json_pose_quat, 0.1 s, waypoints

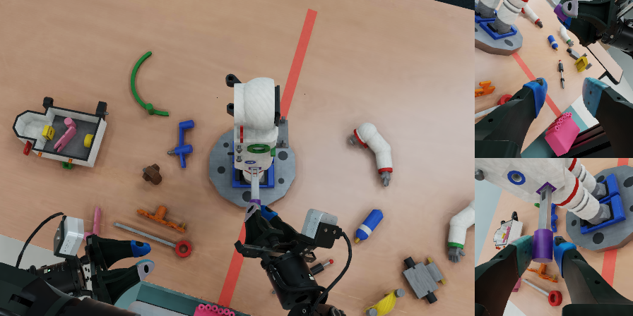R 231 -20 142, 73 59 -33, 20 -66 -73, 17. L 118 125 126, 56 -83 -9, -62 -48 62, 31. Camera 60 -38 912, 30 9 -95, 28 -96 0
{"right": {"position": [0.231, -0.020, 0.142], "rotation": [0.406, -0.813, 0.080, -0.410], "gripper": 0.017}, "left": {"position": [0.118, 0.125, 0.126], "rotation": [0.497, 0.728, -0.112, 0.459], "gripper": 0.031}}

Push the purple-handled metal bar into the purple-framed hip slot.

{"right": {"position": [0.236, -0.017, 0.142], "rotation": [0.408, -0.812, 0.078, -0.411], "gripper": 0.013}, "left": {"position": [0.118, 0.125, 0.127], "rotation": [0.498, 0.729, -0.111, 0.456], "gripper": 0.030}}
